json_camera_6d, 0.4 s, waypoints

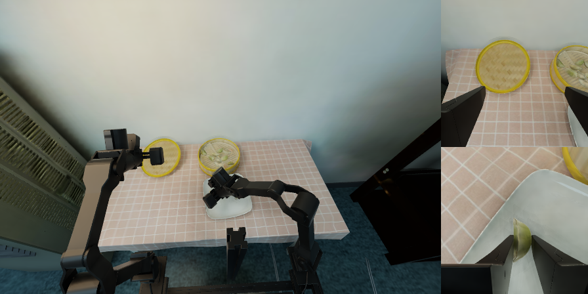R -32 236 871, -47 32 82, 69 -45 57, 16. L -298 30 670, -2 -12 99, 100 -8 1, 85. Camera 855, -3 -67 -74
{"right": {"position": [-0.032, 0.236, 0.871], "rotation": [-0.550, -0.835, 0.011, 0.689, -0.446, 0.571], "gripper": 0.016}, "left": {"position": [-0.298, 0.030, 0.670], "rotation": [-0.073, -0.990, -0.118, 0.997, -0.075, 0.011], "gripper": 0.085}}

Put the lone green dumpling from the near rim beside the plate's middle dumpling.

{"right": {"position": [-0.019, 0.257, 0.864], "rotation": [-0.549, -0.836, 0.010, 0.689, -0.446, 0.572], "gripper": 0.011}, "left": {"position": [-0.298, 0.030, 0.670], "rotation": [-0.073, -0.990, -0.119, 0.997, -0.075, 0.011], "gripper": 0.085}}
